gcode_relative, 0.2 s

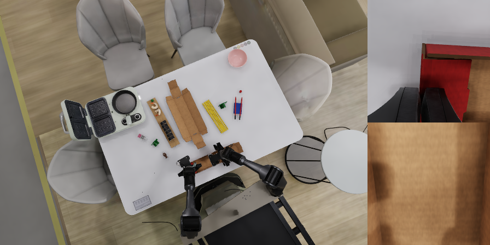R 304 -74 14, -2 7 -100, 100 -1 -2, 79. L 312 146 46, 3 -5 -100, -1 -100 5, 0. Camera 401 135 1497, 13 -5 -99, -42 -91 -1

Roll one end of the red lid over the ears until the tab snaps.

T1 G91 G1 X0.0 Y0.0 Z0.0 A0.0 B0.0 C0.0 S78.8
T2 G91 G1 X-4.1 Y0.3 Z-1.0 A-6.2 B1.6 C-0.5 S0.0
